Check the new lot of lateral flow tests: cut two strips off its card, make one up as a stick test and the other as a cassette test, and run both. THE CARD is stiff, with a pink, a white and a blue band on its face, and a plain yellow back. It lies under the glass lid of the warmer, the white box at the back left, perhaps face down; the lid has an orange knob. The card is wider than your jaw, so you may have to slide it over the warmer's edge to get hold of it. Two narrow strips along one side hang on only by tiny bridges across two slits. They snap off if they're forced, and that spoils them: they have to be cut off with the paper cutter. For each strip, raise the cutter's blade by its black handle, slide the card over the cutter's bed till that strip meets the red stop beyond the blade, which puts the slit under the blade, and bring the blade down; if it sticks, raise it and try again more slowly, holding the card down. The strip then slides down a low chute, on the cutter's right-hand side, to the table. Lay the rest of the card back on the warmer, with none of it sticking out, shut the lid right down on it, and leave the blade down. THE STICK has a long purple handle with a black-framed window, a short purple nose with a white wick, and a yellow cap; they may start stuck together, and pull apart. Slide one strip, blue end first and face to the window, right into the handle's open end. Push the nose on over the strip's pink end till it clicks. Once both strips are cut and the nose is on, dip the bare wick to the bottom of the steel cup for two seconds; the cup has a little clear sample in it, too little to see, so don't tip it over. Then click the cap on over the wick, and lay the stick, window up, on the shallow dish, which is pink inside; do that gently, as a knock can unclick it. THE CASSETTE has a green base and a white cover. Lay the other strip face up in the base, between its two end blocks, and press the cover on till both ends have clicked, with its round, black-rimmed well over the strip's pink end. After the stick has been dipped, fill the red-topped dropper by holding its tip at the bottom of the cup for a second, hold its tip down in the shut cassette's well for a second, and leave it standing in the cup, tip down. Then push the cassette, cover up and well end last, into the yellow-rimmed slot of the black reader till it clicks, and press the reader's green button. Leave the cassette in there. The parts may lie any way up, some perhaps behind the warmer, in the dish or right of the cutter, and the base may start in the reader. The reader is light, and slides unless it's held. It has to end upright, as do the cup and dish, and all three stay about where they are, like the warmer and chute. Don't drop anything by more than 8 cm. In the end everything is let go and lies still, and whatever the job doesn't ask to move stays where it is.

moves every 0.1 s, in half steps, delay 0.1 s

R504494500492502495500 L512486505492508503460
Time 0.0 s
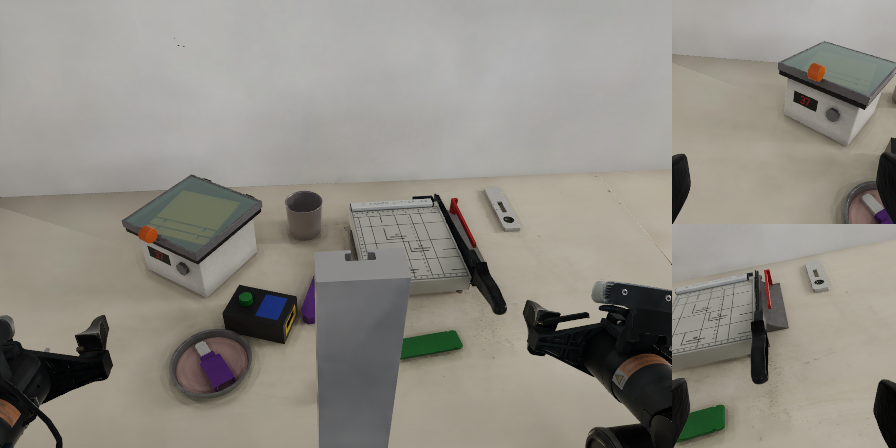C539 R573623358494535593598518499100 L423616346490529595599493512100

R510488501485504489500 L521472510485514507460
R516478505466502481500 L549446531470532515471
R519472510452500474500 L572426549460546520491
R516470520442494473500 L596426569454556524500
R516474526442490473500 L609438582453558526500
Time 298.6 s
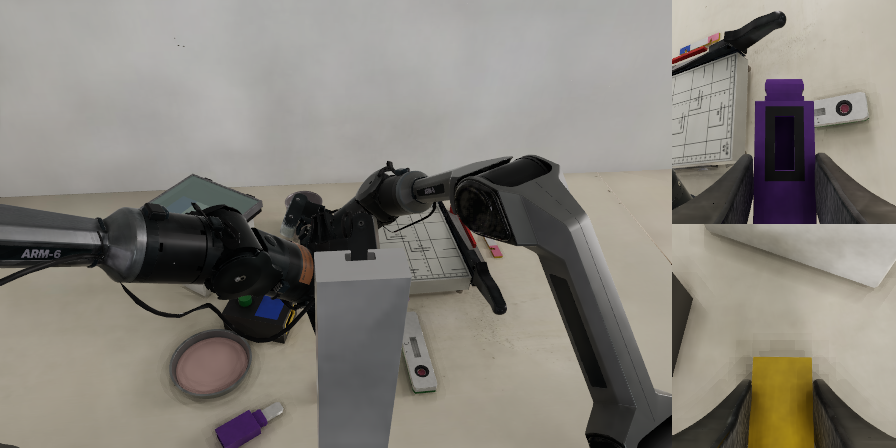C539 R481657411436576509516502599030 L511617359556570545509549413031

R495506508
R495502506
R495502506
R497500506
R498500504
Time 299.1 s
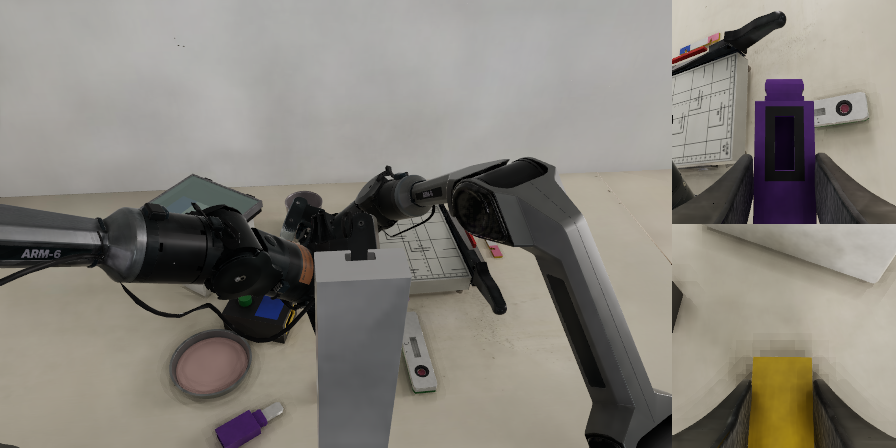C539 R481659412436576510517501599030 L511617359556570545509549413031

R498500504
R498500504
R498500504
R497500506
R498500504
R498500504
R498498504
R498498504
R498498504
R498498504
R498498504
R498498504
R498500504
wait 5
R498498500500500500524
R500500500500500500524
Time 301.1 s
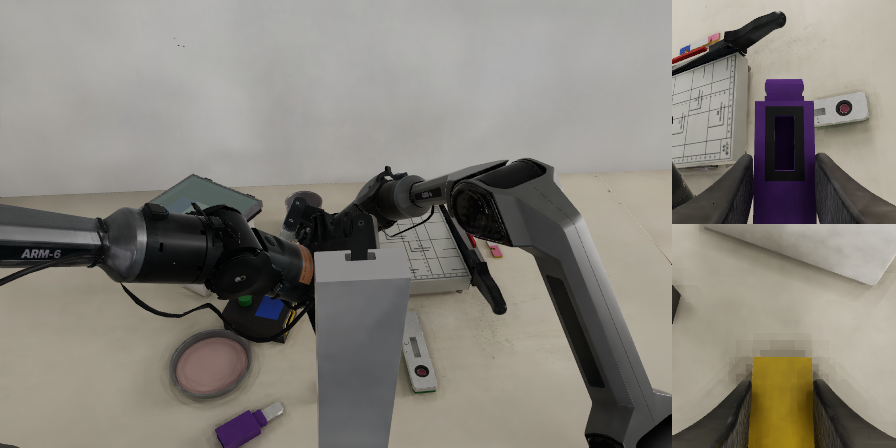C539 R481659412436576510516500599031 L511617359556570545509549413031

R500500498500500500520
hold
hold
hold
hold
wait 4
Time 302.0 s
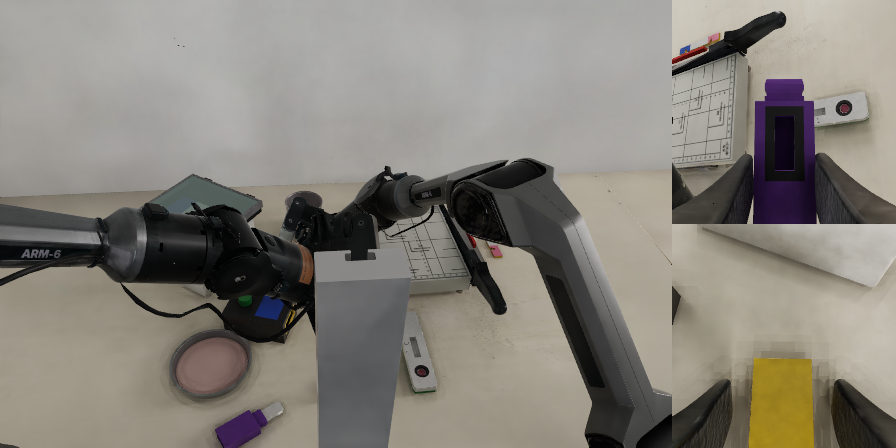C539 R481659412436576510516500599053 L511617359556570545509549413031

R500484500
R500466500
R500434500
R500408502
R523420510496504500500
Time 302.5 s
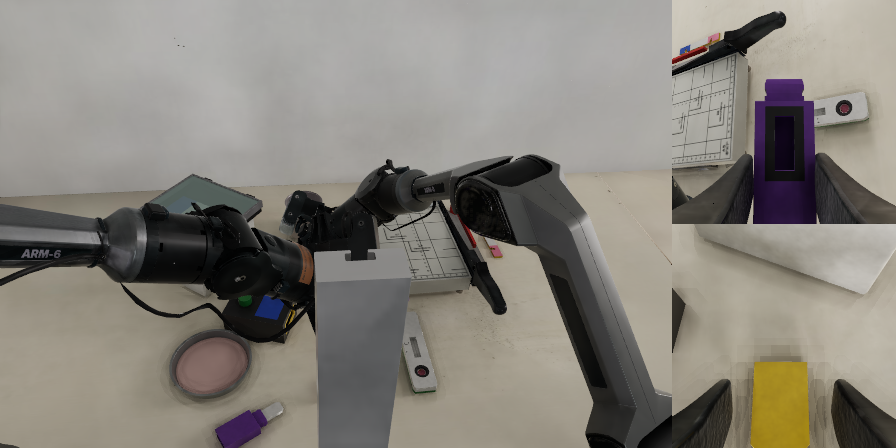C539 R481654413436576511517500599053 L511617359556570545509549413031

R549446518490508499500
R595468533480520494500
R630474548475530492500
R652474554475542490500
R658474550475548488500
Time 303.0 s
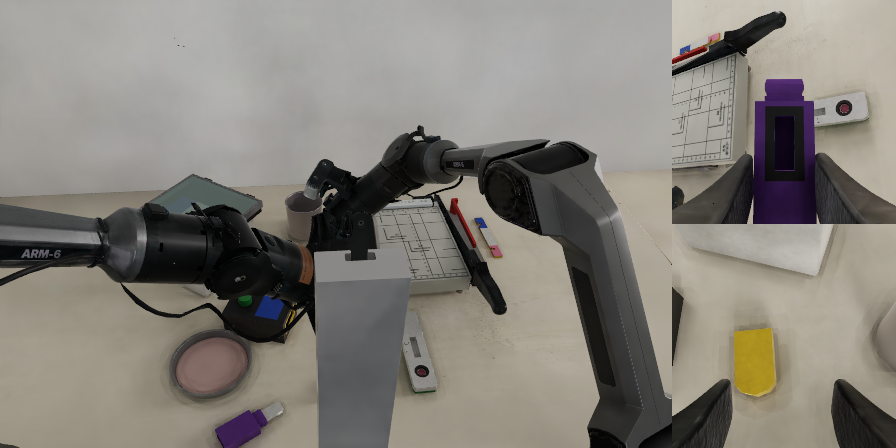C539 R494644418438578511528509596053 L511617359556570545509549413031

R658482546479554488500
R659490542481558486500
R661498543485566485500
R663500545491570483500
R664502549499574484500
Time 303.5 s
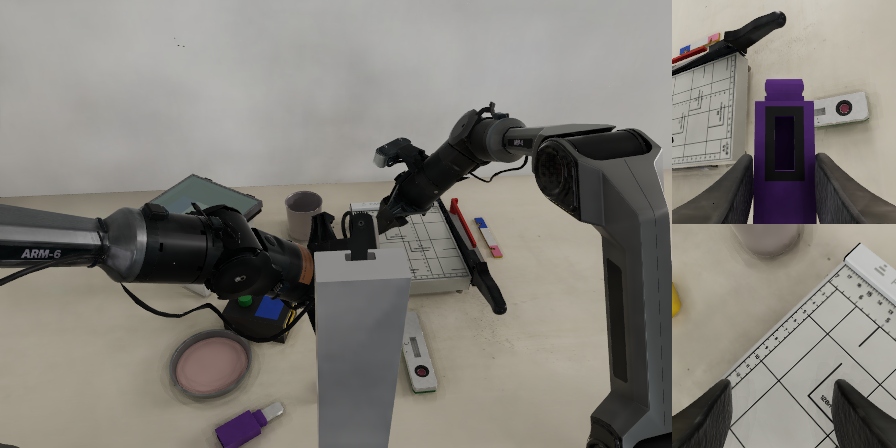C539 R525641427452585522564517575053 L511617359556570545509549413031

R666502553507576485500
R668502551513576485500
R668500551519576488500
R653498544521568490500
R637494539523558490500
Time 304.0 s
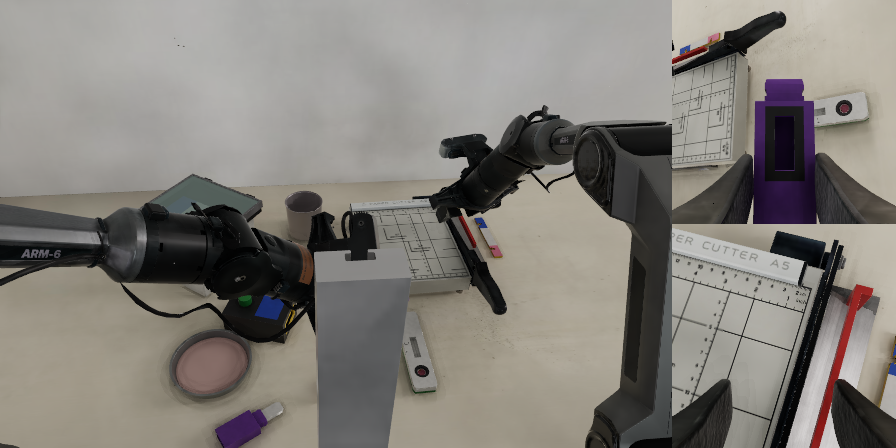C539 R560643437480586547595506529053 L511617359556570545509549413031

R600492527519540494500
R571490518516528495500
R541490512510514497500
R523490508506508497500
R516492505504504496500
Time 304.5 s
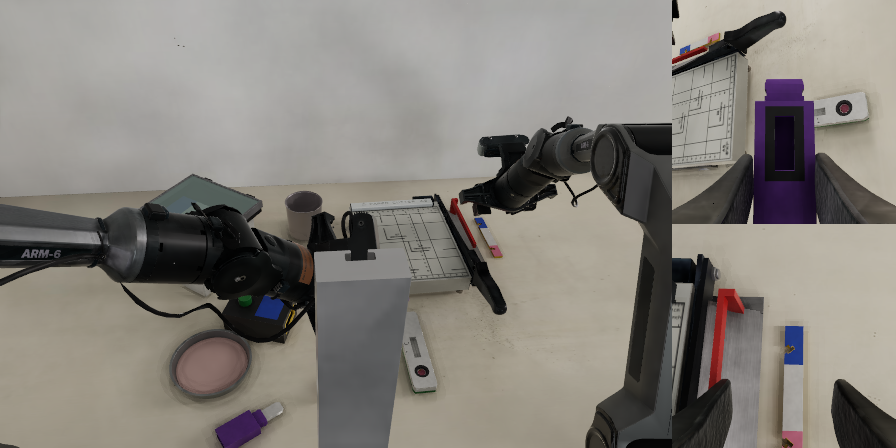C539 R572643440492582556599502512053 L511617359556570545509549413031

R512492505
R512492505
R510492505
R510492505
R510492505
R510492505
R510492505
R510492505
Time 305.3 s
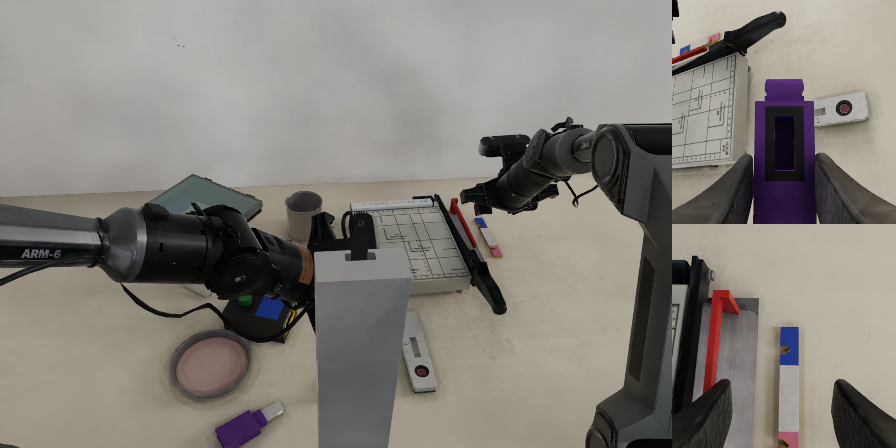C539 R572643440493582557599501511053 L511617359556570545509548413031

R508492505
R508494503
R506496503
R504498502
hold
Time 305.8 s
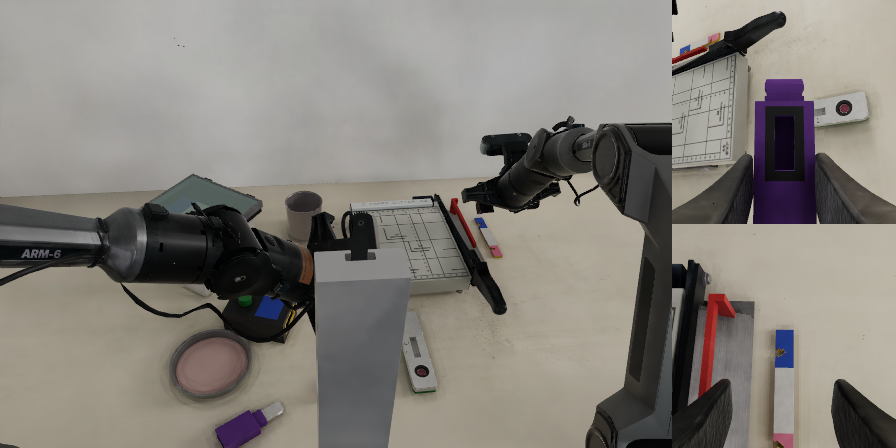C539 R573642440494581558599500511053 L511617359556570545509548413031

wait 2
R502516500500500500477
R502534498500502500477
R501568494500502500487
R499600490
R497596490
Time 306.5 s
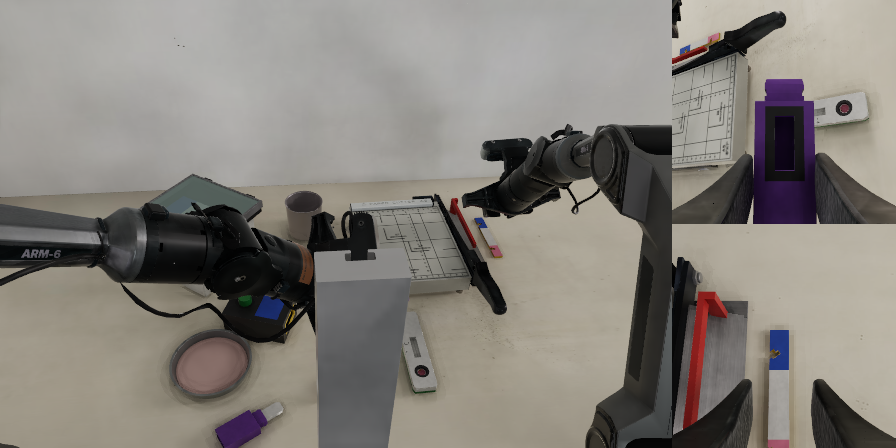C539 R574647441495580559600499510030 L511617359556570545509548413031

R497576492
R496546496
R496528498
R494520497
R494518495
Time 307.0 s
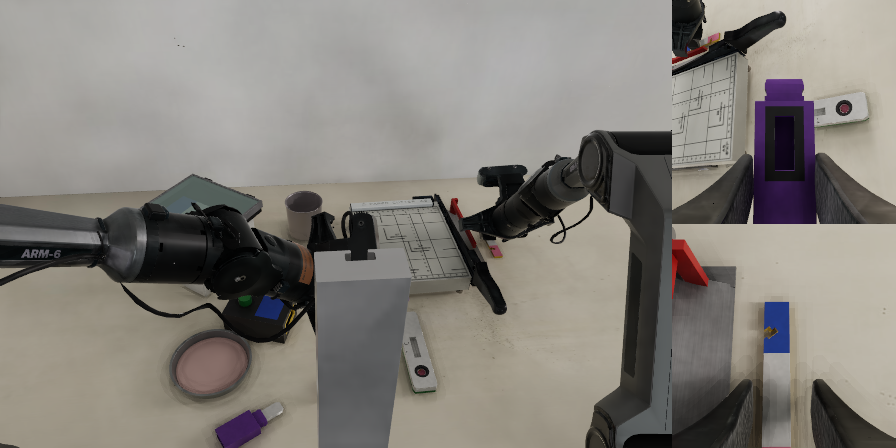C539 R574657440495580560600500509030 L511617359556570545509548413031

R495516493
R493514493
R495514493
R495514493
R495514493
R493514493
R495514493
R495512493
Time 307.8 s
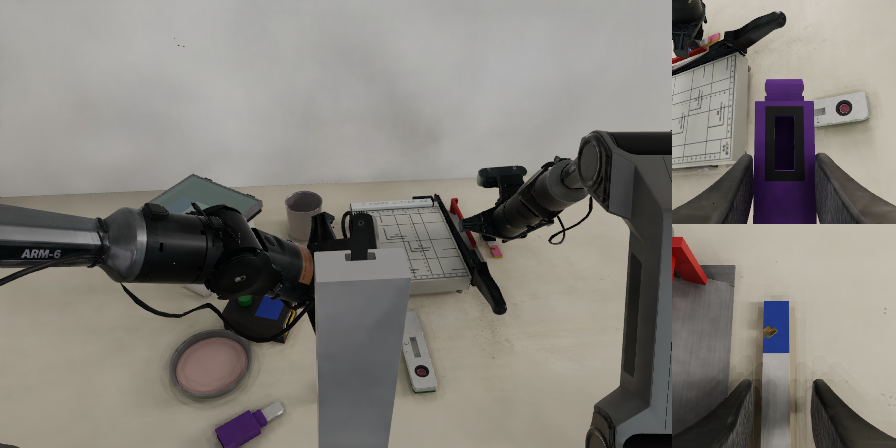C539 R574657440495580559600499509030 L511617359556570545509548413031

R494512495
R494512495
R494512495
R494510495
R494508495
R494508495
R494510495
R494508495
R494508495
R494508495
R494508495
R494510495
R494508495
R496508496
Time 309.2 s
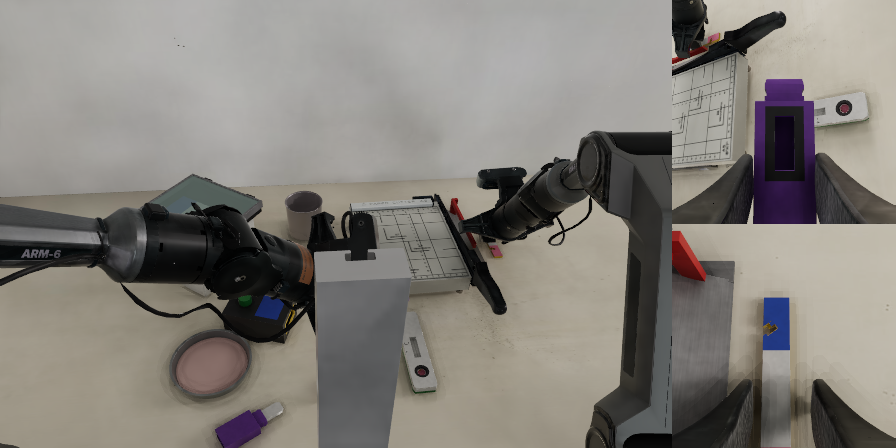C539 R574658440495581559600500509030 L511617359556570545509548413031

R496506498
R496504498
R492506497
R488508497
R488508497
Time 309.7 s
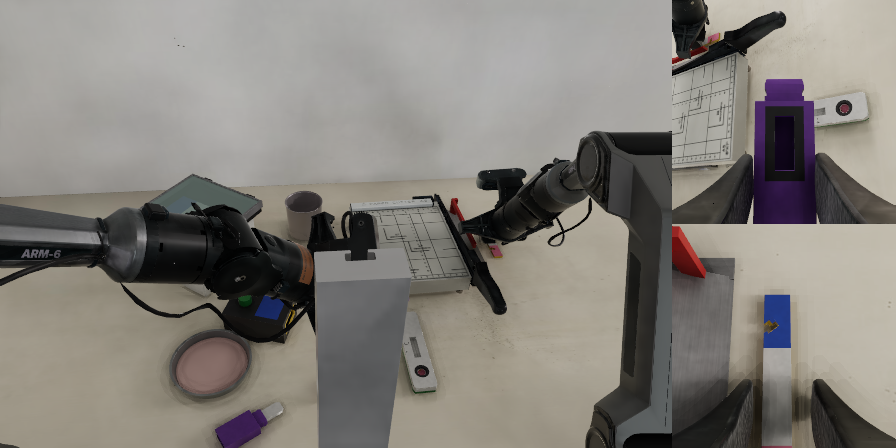C539 R574659440495581559600500509030 L511617359556570545509548413031

R492506497
R496506498
R498504498
R498504498
R498504498
R498504498
R498504498
R498502500
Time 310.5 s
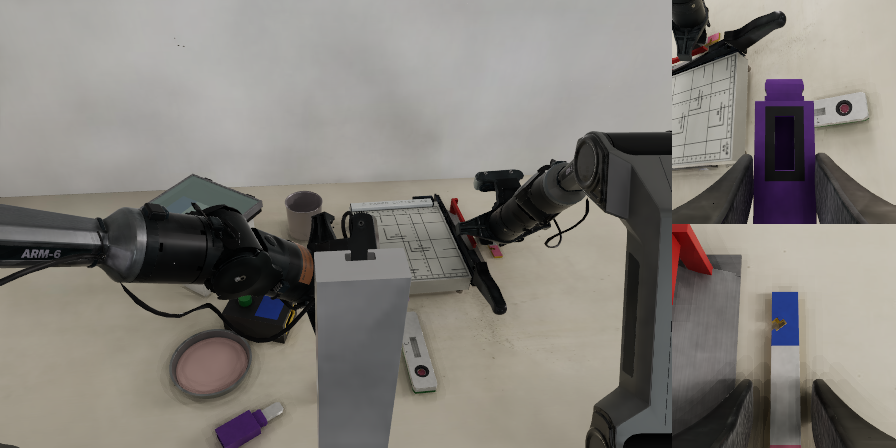C539 R573659439495581559600500509030 L511617359556570545509548413031

hold
hold
hold
hold
hold
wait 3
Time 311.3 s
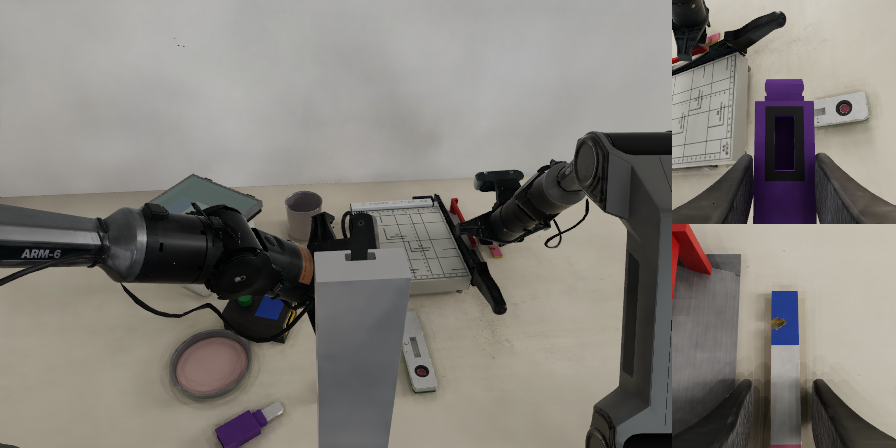C539 R573659439495581559600500509030 L511617359556570545509548413031

hold
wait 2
R498502500498500500492
R498502500498500500492
R500502498498500500485
R500502498498500502486
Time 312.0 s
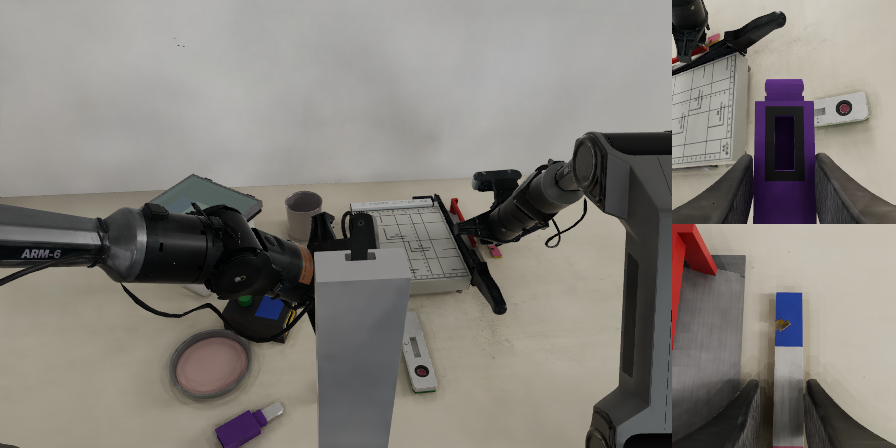C539 R572659439495581558600499509020 L511617359556570545509548413031

R502502498498500502489
R502502498498500502490
R502502498498500502495
R502502496500500502495
R502502496500500502494
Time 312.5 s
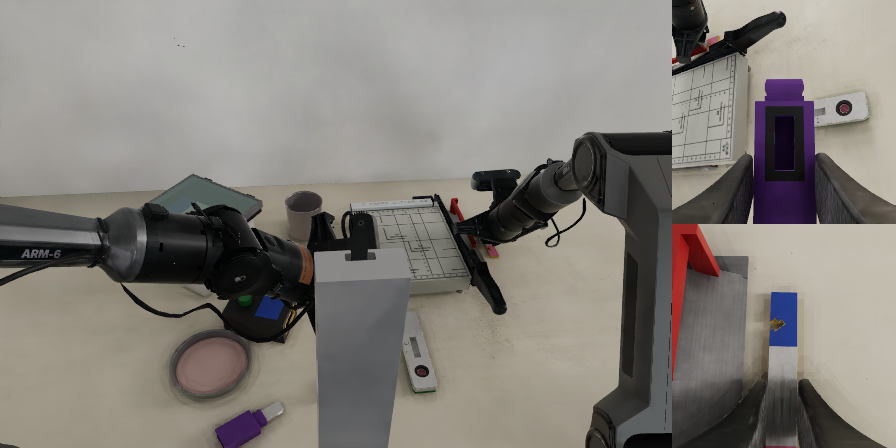C539 R572659440495581558600499510015 L511617359556570545509548413031

R504502496
R504504496
R507504495
R507504495
R507504495
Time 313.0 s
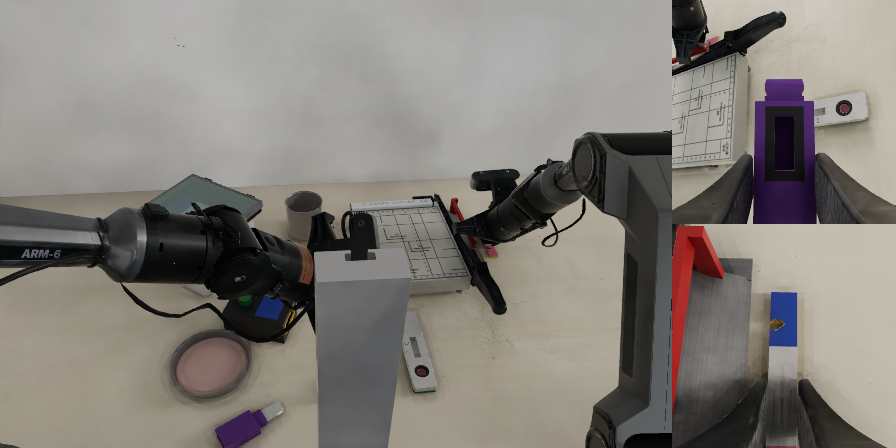C539 R572659440494581559599500511015 L511617359556570545509548413031

R507504495
R507504495
R507504495
R507504495
R507502495
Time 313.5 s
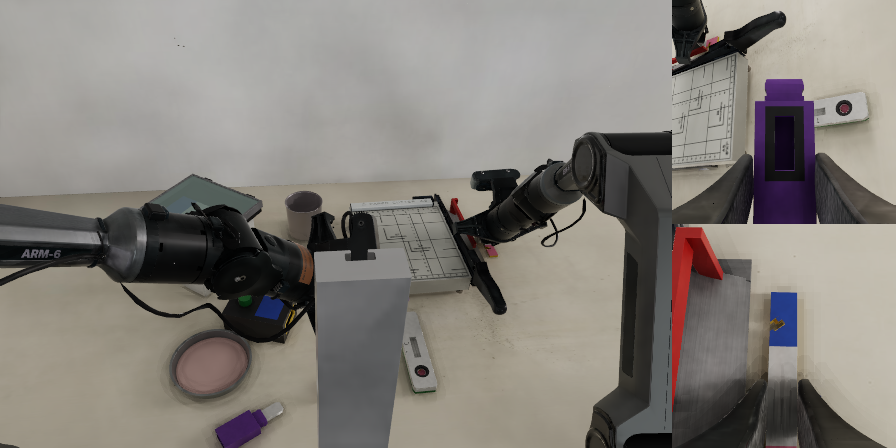C539 R572659440494581559599500510015 L511617359556570545509548413031

R505502494
R505502494
R502502496
R502504496
R502502496
R502502496
R502502496
R502502496
R502502496
R502502496
R500502496
R500502496
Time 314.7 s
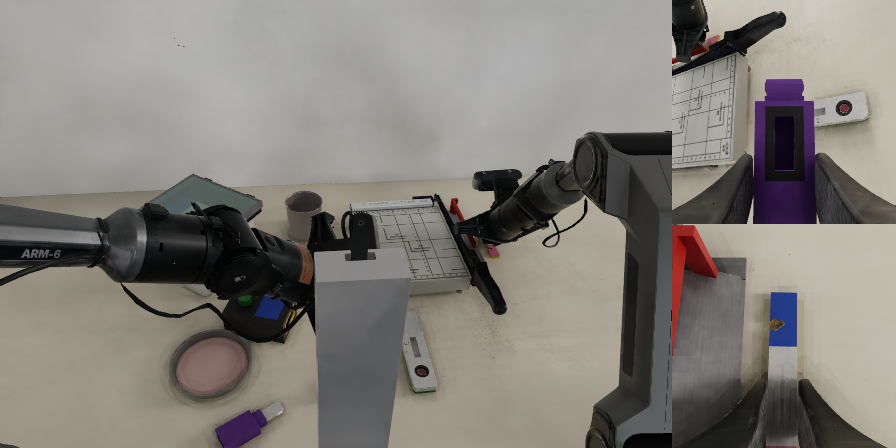C539 R572659440494581559600500510015 L511617359556570545509548413031

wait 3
R498492498 L499500508
R498480500 L499500516
R496446500 L497500534498504502490
R494414501 L497500552
R495414510 L497504572496506502490
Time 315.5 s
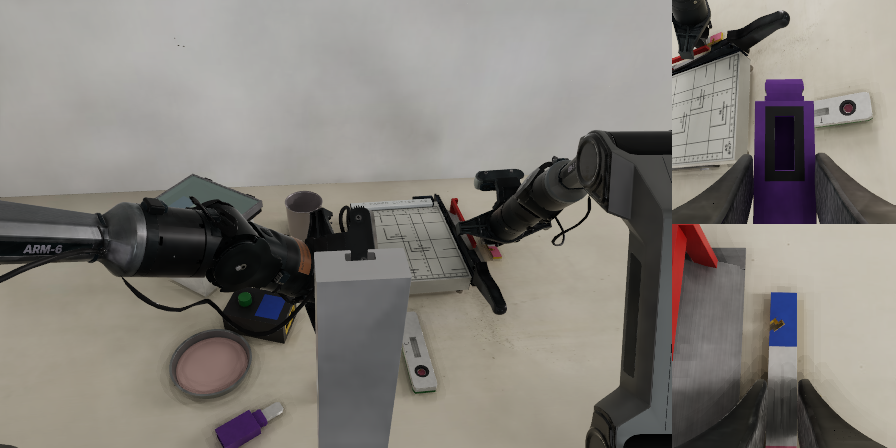C539 R573656437494583555600501510015 L511616363557570543508548412031

R498428518508500499490 L497510582494506503490
R488438497507484489490 L494514606489510505490
R478436472504468476490 L493514624488512505490
R462424452505448466490 L492514636486514503490
R449420441503436462490 L492514638486514503490
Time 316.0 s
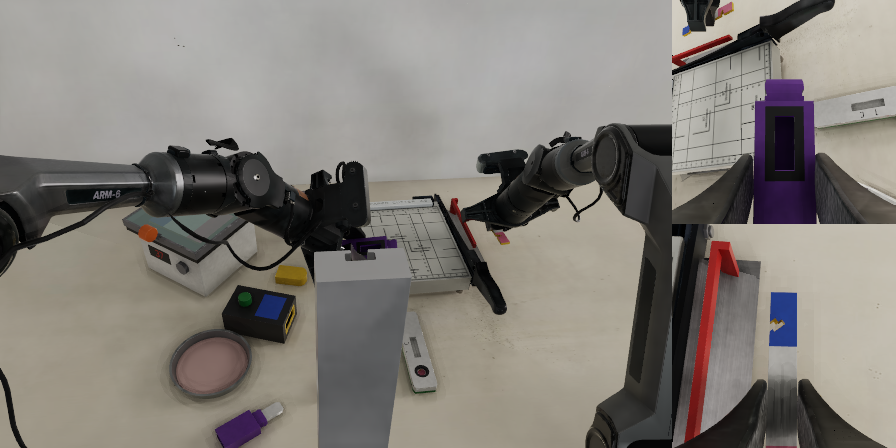C539 R572646433495584554598495518015 L510616383558573538505543410031

R435416440503430462490 L493514622486514503490
R431414440503428462490 L492514606488514503490
R425412439503426464490 L494512570490512503490
R421410437503426466490 L496512546492510501490
R416406432503424468490 L498512520494506501490
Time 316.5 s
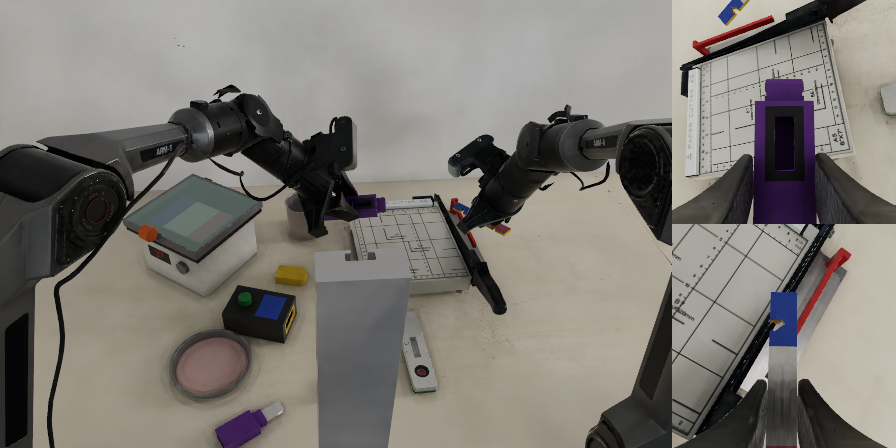C539 R561632419490586549575474561015 L508617407559575529500536407031

R414402430503424470490 L499512506496506502490
R412402434502428476490 L500510500
R411402436502432482490 L500508498
R421428459503454490490 L500508500
R432452480504472496490 L500508500
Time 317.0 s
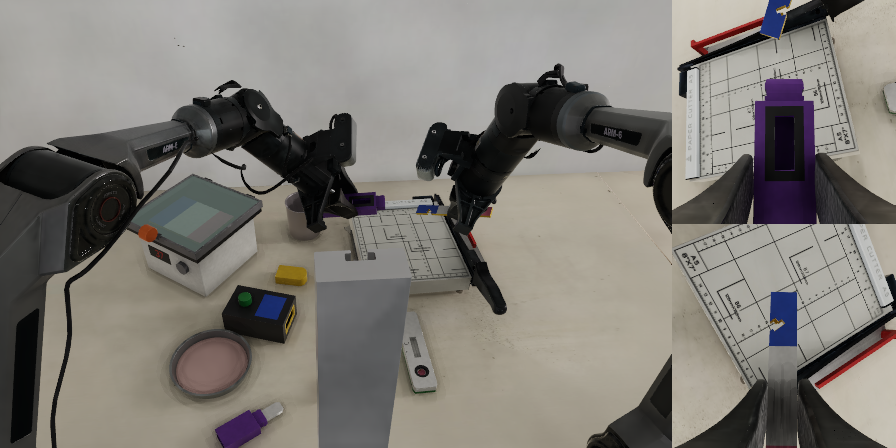C539 R545617405483590539532468589015 L508618409560576527499534406031

R450470499506488501490 L500508500
R463476507508496501490 L502508498
R475482510508498501490 L502508498
R483484511506498503490 L500508498
R487482511506498503490 L500508500
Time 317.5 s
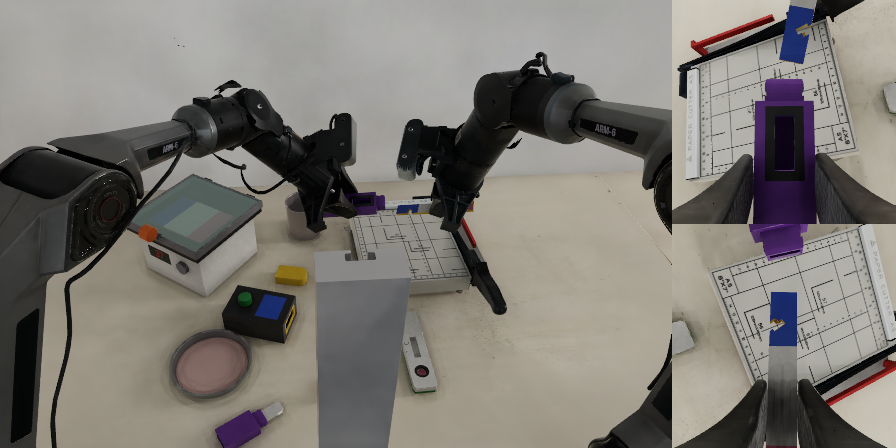C539 R538614402482591538524467591015 L508618409560576527498534406031

R487482511506498503490 L500508500
R487482511506498503490 L500508500
R487482511506498503490 L500508500
R487482511506498503490 L500508498
R487482509506498503490 L500508498
R487482509506498503490 L500506498
R487482509506498503490 L500506498
R487482509506498503490 L500506498
R487482509506498503490 L500506498
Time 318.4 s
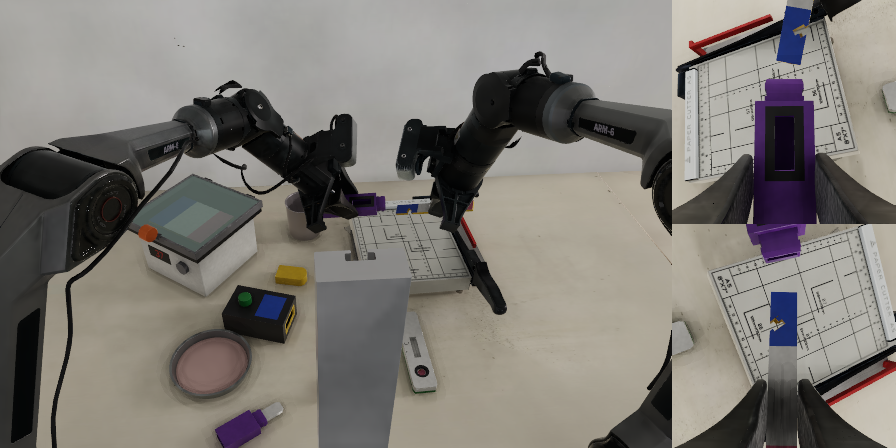C539 R538614402482591538524467591015 L508618409560576526497534406031

R489486509506500503490 L500506500
R493492505 L500504500
R498496504
R498496504
R498496504
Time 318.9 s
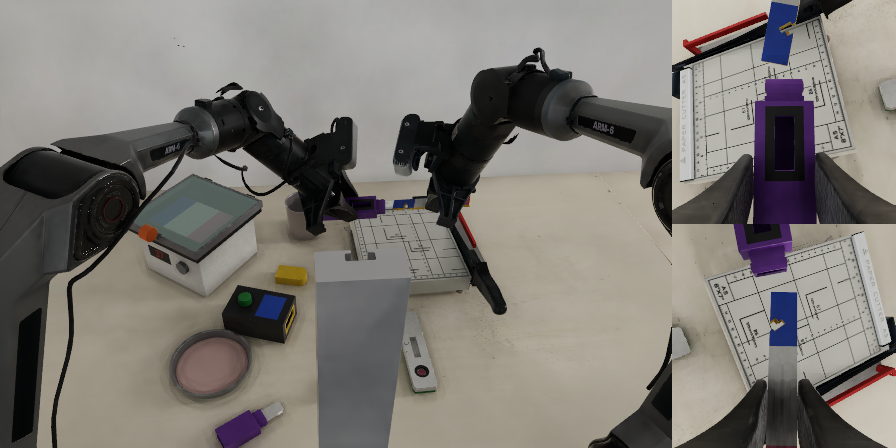C539 R537612403481590539524466591015 L508619409560576525497534406031

R498496504
R498496504
R498496504
R498496504
R498496504
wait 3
R498498500500498500490
R496498500
R492498499498496500490
